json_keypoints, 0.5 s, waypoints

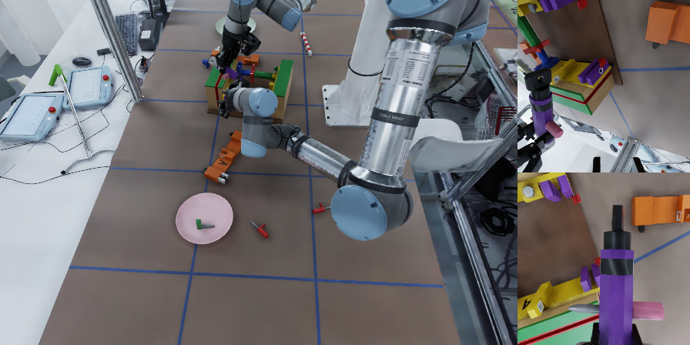R 554 68 245, 27 2 -96, 48 86 15, 31. L 542 244 254, 49 -67 -55, 41 74 -53, 35. Camera 377 1112 1026, 3 -58 -82, -100 -4 0
{"right": {"points": [521.2, 65.4, 360.8, 541.4, 45.7, 241.4, 566.0, 89.8, 249.2]}, "left": {"points": [482.4, 324.6, 320.7, 552.7, 264.2, 239.7, 530.4, 223.9, 268.8]}}

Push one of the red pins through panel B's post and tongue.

{"right": {"points": [502.1, 59.1, 253.9, 496.8, 51.6, 133.8, 500.0, 71.4, 134.1]}, "left": {"points": [395.8, 394.2, 318.4, 476.8, 349.6, 237.0, 438.0, 310.8, 238.2]}}
